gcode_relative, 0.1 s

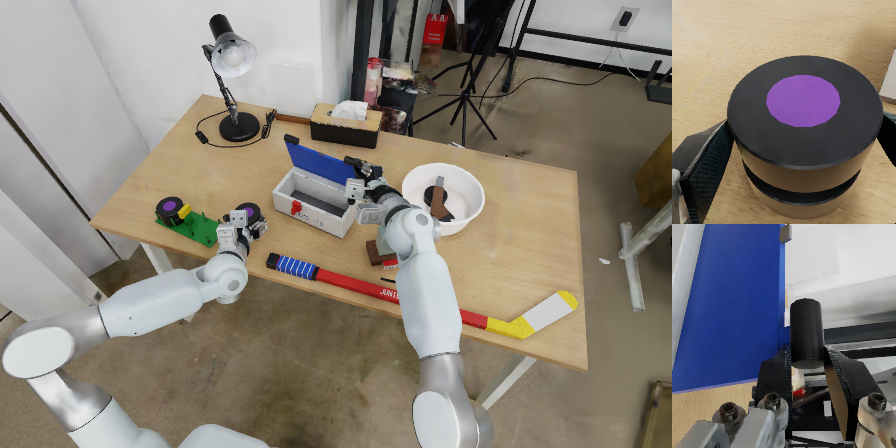R 767 -24 225, 79 57 -23, 33 -7 94, 20. L 653 263 46, 86 28 -42, 30 -95 0, 76. Camera 30 -184 952, 58 17 -79, 28 -96 0

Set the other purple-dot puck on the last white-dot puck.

T1 G91 G1 X0.0 Y0.0 Z0.0 A0.0 B0.0 C0.0 S0.0
T2 G91 G1 X-0.2 Y-0.4 Z-3.9 A0.0 B0.0 C0.0 S34.9
